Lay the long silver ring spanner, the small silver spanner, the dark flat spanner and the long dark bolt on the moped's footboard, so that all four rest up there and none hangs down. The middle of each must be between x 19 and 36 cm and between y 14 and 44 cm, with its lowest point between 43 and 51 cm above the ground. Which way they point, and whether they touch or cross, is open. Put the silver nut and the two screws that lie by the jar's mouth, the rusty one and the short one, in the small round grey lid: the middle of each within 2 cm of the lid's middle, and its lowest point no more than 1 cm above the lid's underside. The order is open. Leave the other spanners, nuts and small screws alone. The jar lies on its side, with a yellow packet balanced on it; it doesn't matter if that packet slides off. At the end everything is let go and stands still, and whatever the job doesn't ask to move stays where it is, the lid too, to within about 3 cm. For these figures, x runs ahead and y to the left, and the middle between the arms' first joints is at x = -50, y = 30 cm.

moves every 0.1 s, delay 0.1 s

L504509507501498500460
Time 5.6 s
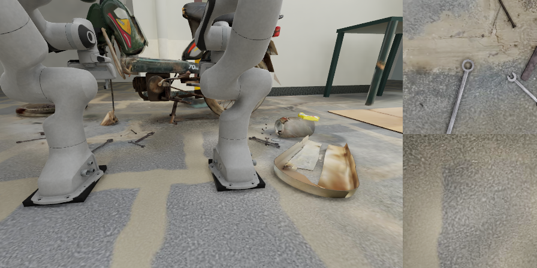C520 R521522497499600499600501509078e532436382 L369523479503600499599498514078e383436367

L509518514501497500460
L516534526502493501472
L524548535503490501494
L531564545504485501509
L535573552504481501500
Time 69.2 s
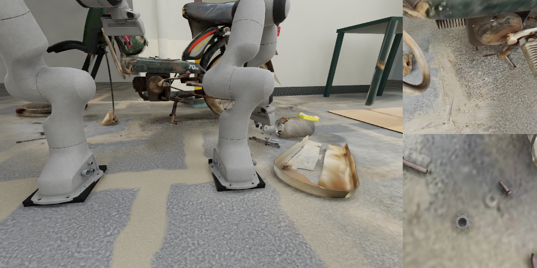C520 R590588517511599507545501411028e555446456 L401469515501595532600500495016e381431381

R505510506
R504507504
R503507503
R503507502
R502507502
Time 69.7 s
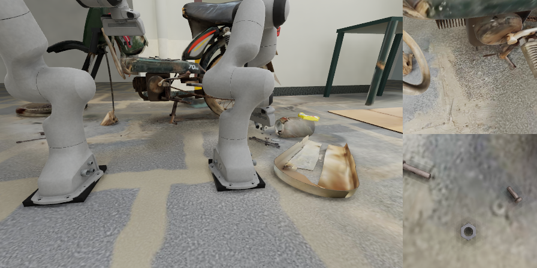C520 R590589518512599507545501411028e555448459 L401469515501595532600500496016e381431381

R501506502
R501503501
R501501501
hold
hold
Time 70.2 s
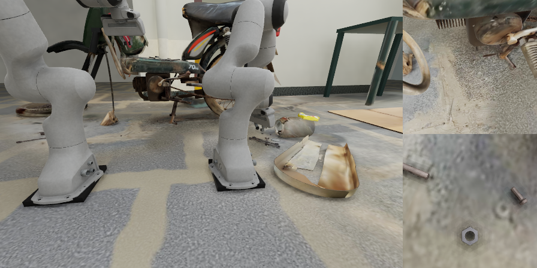C520 R591591519512599506545500411028e556449461 L401469515501595532600500496016e381431381

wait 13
R504502501
R509504503
R513507505
R516510507
R515514507
R513517506
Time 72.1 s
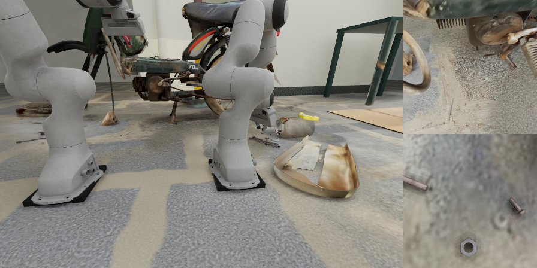C520 R594591520513599507543501410028e557450461 L401469515501595532600500496016e381431381

R509518505
R507518505
R506516504
R505514504
R505513504
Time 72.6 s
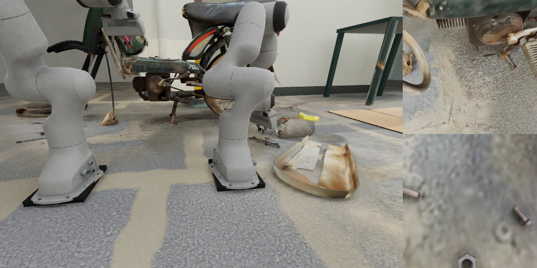C520 R595594520512599506543500410028e558452463 L401469515501595532600500496016e381431381

R505512504
R505510503
R505509503
R505508503
R505507503
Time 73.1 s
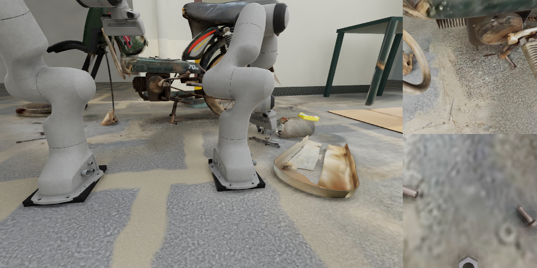C520 R595595520512599506543500410028e559453464 L401469515501595532600500496016e381431381

R505507503
R504507502
R503505501
R502503501
hold
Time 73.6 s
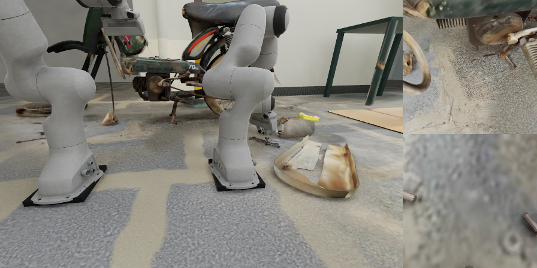C520 R596597521512599506545500411028e560454465 L401469515501595532600500496016e381431381

hold
hold
R499499500
R498499499
R498499499
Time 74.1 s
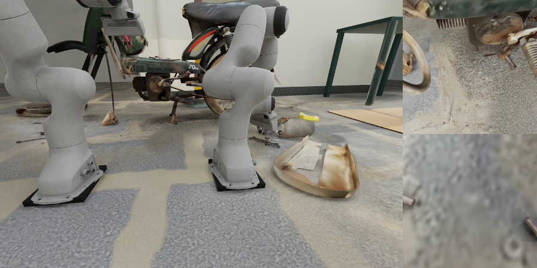C520 R596597521512599506545500411028e560455465 L401469515501595532600500496016e381431381

R498499499
R498499500
R498499500
R498499499
R498499499
R499499499
R499499499
R499499499
R499499499
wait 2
R499499499500501500495
R500498499500501500495
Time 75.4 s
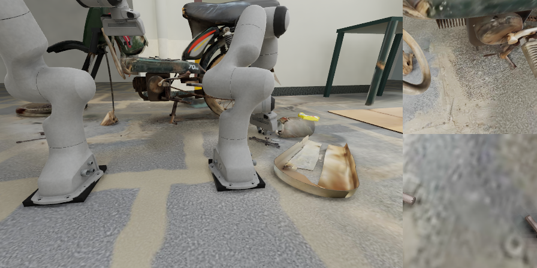C520 R596597521512599506545500410027e560455465 L401469515501595532600500496016e381431381

R500498500500500500495
R500498500500500500495
R500499500500500500495
R500500500500500500495
R500500499500500500495
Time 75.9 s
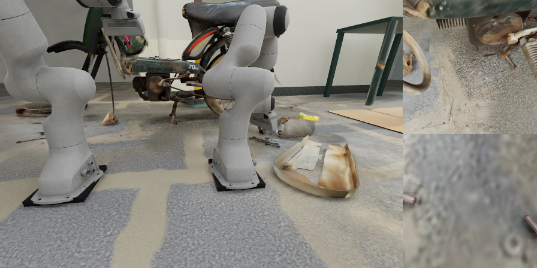C520 R596597521512599506544501410012e560455465 L401469515501595532600500496016e381431381

R500500500500500500495
R500500500500500500495
R500500500500500500495
R500500500500500500495
R500500500500500500508
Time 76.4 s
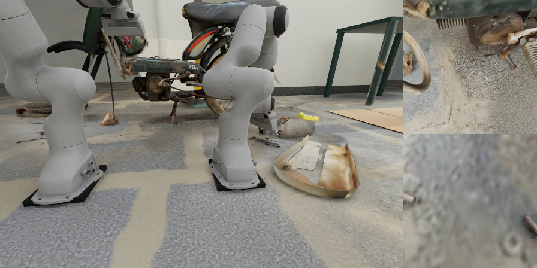C520 R596597521512599506544500410011e560455465 L401469515501595532600500496016e381431381

hold
hold
hold
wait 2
R499488499
R497476498
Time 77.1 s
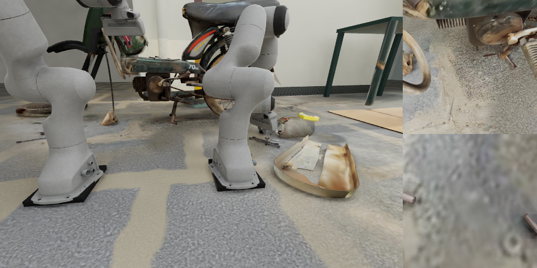C520 R596597521512599507544501410011e559453464 L401469515501595532600500496016e381431381

R502471482500506499500
R506470465500512497500
R514481446500519495500
R518492436500524494500
R516497441501523494500
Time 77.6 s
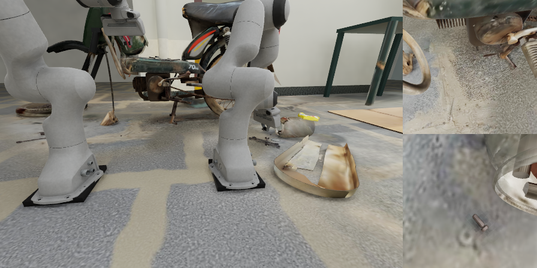C520 R601589509517598505531500405011e556448459 L401469515501595532600500496016e381431381

R513498450502520494500
R511501464502515495500
R511504475502511496500
R510509487501507497500
R510513494501505498500
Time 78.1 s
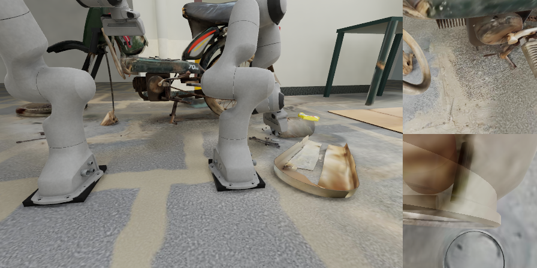C520 R606589494522597503514500401011e553447459 L401469515501595532600500496016e381431381

R509517499500503498500
R508518501
R509518502
R510516504
R510514505
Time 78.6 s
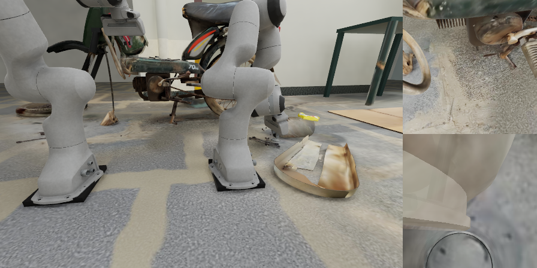C520 R606593492522597503513500401011e554449461 L401469515501595532600500496016e381431381

R509513505
R509512505
R508511505
R508510505
R508508505
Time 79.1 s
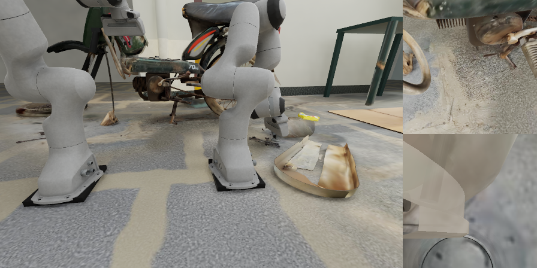C520 R607595492523597502513499401011e555451463 L401469515501595532600500496016e381431381

R508508505
R507507505
R507507505
R506507505
R505505503
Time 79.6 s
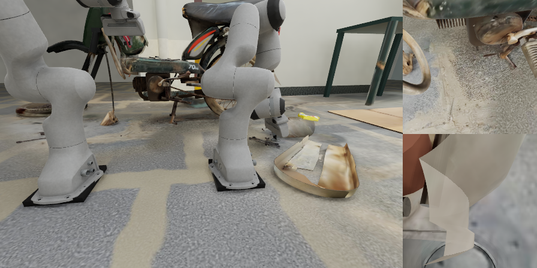C520 R608596493524597503511500401011e555452464 L401469515501595532600500496016e381431381

R503503502
hold
hold
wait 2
R500499500500500500514
R500496500500500500511
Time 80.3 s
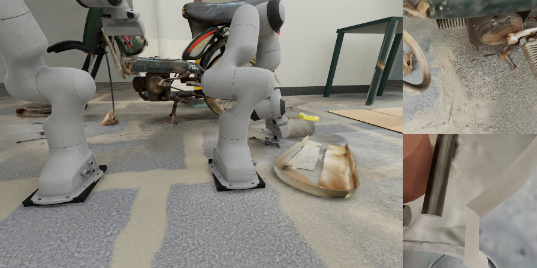C520 R609596494524597503511500401016e556453465 L401469515501595532600500496016e381431381

R498488500500500500506
R495479500
R491472512500506499500
R486467523500512498500
R481475540499523497500
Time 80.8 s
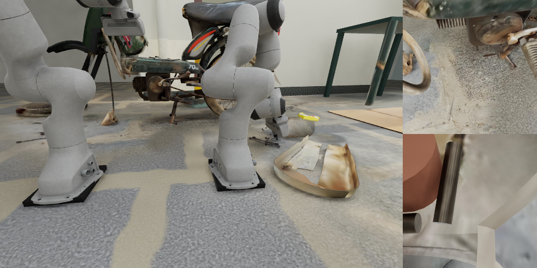C520 R609593496526597503506502400022e552452466 L401469515501595532600500496016e381431381

R478485553498531496500
R479493554497531496500
R484498549497527495500
R492500534496520496500
R499499522496514497500
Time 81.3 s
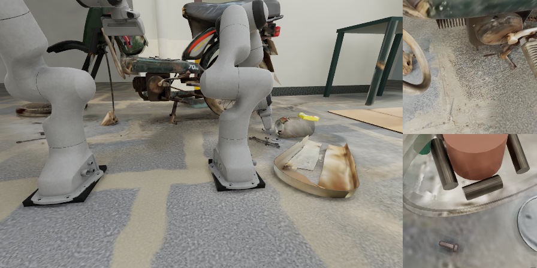C520 R601590516529595494473502404022e539453471 L401469515501595532600500496016e381431381

R503498509497509498500
R503495502497505499500
R501494497498503499500
R499493497498502500500
R497493497498502500500
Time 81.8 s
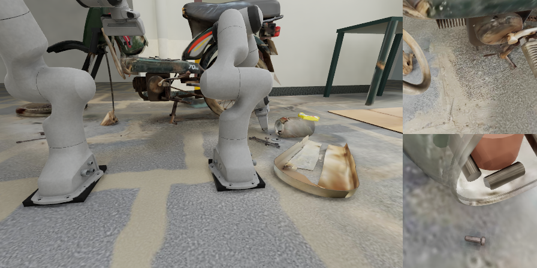C520 R602592519531595492468502405022e536456474 L401469515501595532600500496016e381431381

R496493498
R496494498
R496495499
R497496499
R499497498
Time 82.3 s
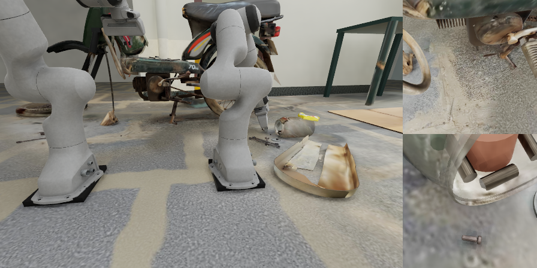C520 R601591519531594489466501406022e534455474 L401469515501595532600500496016e381431381

R500497498
R500498498
R499499499
R499500498
R499500498
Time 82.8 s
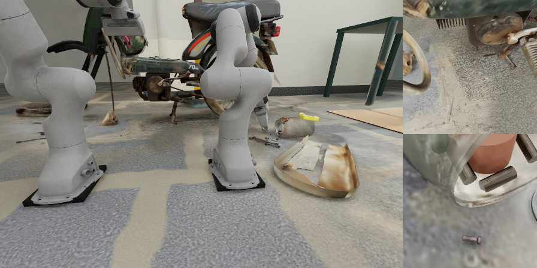C520 R601590519531594489466501406022e534455474 L401469515501595532600500496016e381431381

R499500498
hold
hold
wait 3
R506503498500500500510
R512506496500501500510
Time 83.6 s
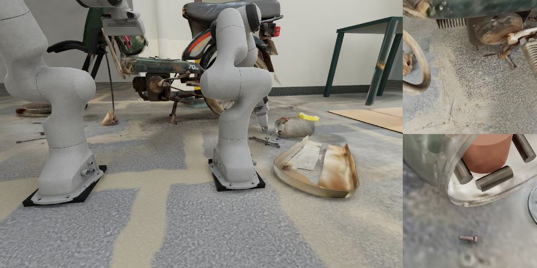C520 R601590518531595489465501406024e535454474 L401469515501595532600500496016e381431381

R516509494500502500507
R519511494
R517514497
R514516500
R511517504
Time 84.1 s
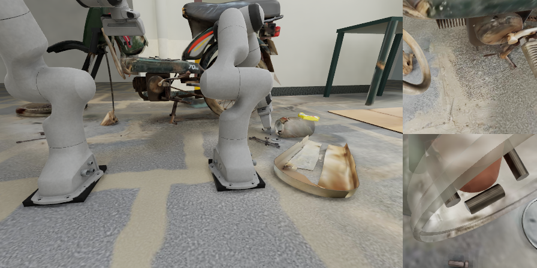C520 R606591514529595488462499407030e538455474 L401469515501595532600500496016e381431381

R509518507
R508517508
R507516508
R507515507
R507514507
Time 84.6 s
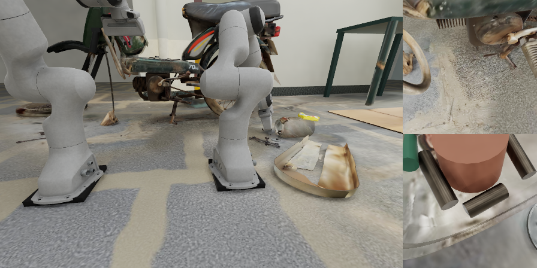C520 R606594514529595487462499407030e539457475 L401469515501595532600500496016e381431381

R507512507
R507510507
R507509507
R507508506
R506508505
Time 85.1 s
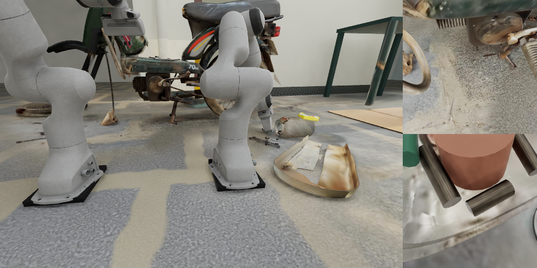C520 R607595515530595488463500407030e539458476 L401469515501595532600500496016e381431381

R504506503
R502504502
hold
hold
hold
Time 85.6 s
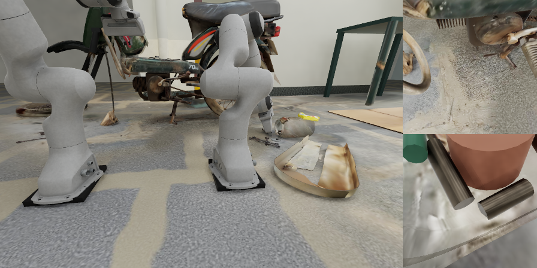C520 R608597516531595489464500407030e540460478 L401469515501595532600500496016e381431381

R500498500500501500495
R500498500500501500495
R499498500500501500495
R499499499500501501495
R499499499500501501495
R499499499500501501495
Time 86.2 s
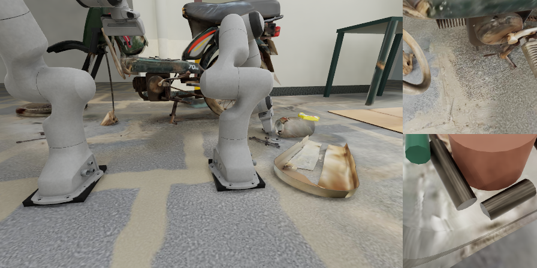C520 R608597516530595489464501407016e540460478 L401469515501595532600500496016e381431381

R499499499500500500495
R499499499500500500495
R499499499500500500495
R499499499500500500508
R499499499
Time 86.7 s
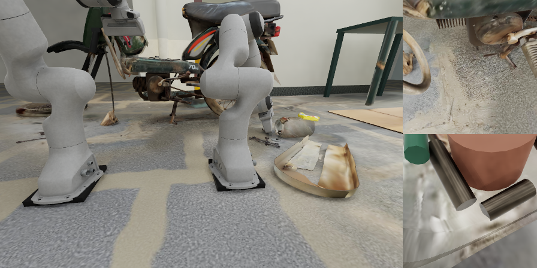C520 R608597516530595489463501407015e540460478 L401469515501595532600500496016e381431381

R499499499
R499499499
R499499499
R499499499
R499499499
R499499499
R499499499
R499499499
R499499499
R499499499
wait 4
R497488501
R494476502
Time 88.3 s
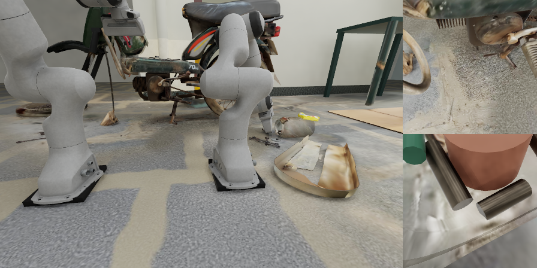C520 R608597516530595489463501407015e540459476 L401469515501595532600500496016e381431381

R487473488501493504500
R481474473501487508500
R481482457501482511500
R484489449503479513500
R490492453504481512500
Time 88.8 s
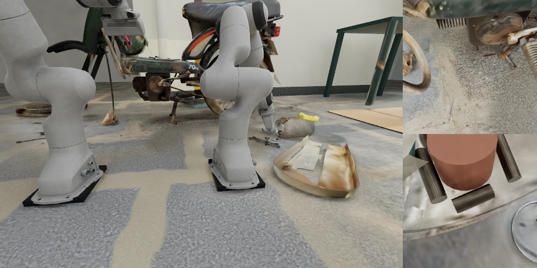C520 R603590508523597493476499403015e542451468 L401469515501595532600500496016e381431381

R495492459504484510500
R500496471503487507500
R502500480503490505500
R503507489502493503500
R504513494501495501500
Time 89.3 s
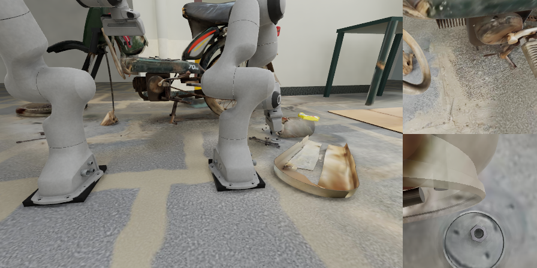C520 R603590495514599498490500400015e552446458 L401469515501595532600500496016e381431381

R505515498501496500500
R505517500
R505518500
R506518500
R506516501
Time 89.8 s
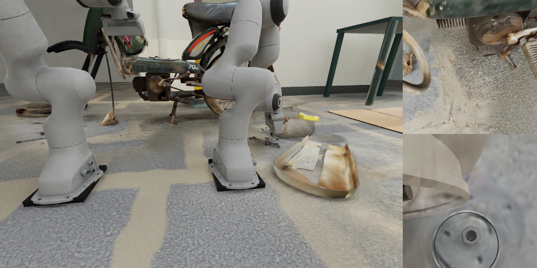C520 R602592494513599499492500400015e555447458 L401469515501595532600500496016e381431381

R507515502
R507513503
R508512503
R508511503
R508510503
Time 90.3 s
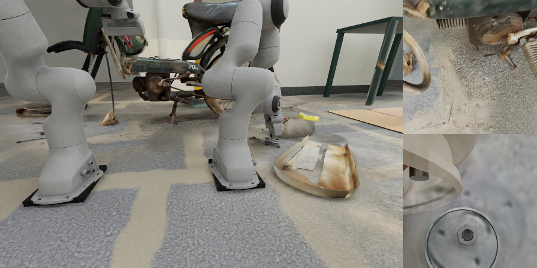C520 R602594494513599499493500400015e556448460 L401469515501595532600500496016e381431381

R508510503
R508509504
R507508503
R505506502
R502504501
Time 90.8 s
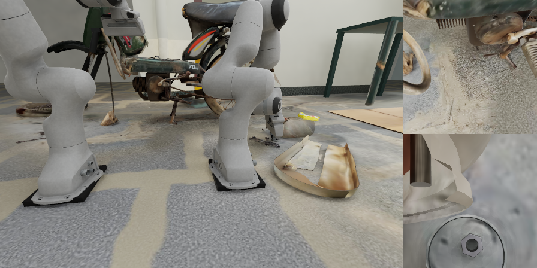C520 R604596494514599500494500400015e557450461 L401469515501595532600500496016e381431381

hold
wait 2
R500498501500500500514
R500495501500500500511
R498486501500500500506
R496477501
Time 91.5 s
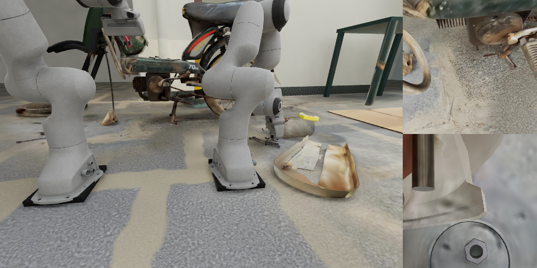C520 R604596495514599500494501400028e557450461 L401469515501595532600500496016e381431381

R492470515
R488463530499498501500
R484473553498496501500
R484484571498495501500
R485495578498496501500
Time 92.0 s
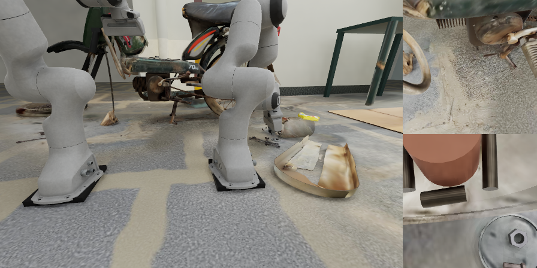C520 R602589508515599502501502400026e553449461 L401469515501595532600500496016e381431381

R487504579498497501500
R491507569497498501500
R494508559497500501500
R496505543497501501500
R497502531497503501500
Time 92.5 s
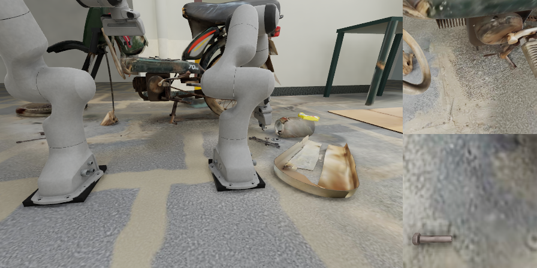C520 R598591534514599504509502400026e550454469 L401469515501595532600500496016e381431381

R498499518498503501500
R497497509498504501500
R496496503498504501500
R495495500498504501500
R495494500498504501500
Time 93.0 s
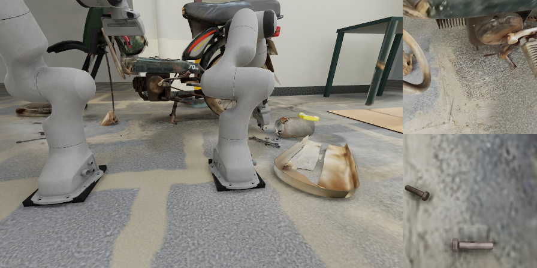C520 R598592538514599504509502400026e550457472 L401469515501595532600500496016e381431381

R495494500498504501500
R495494500498503501500
R497494499
R499494498
R500495497
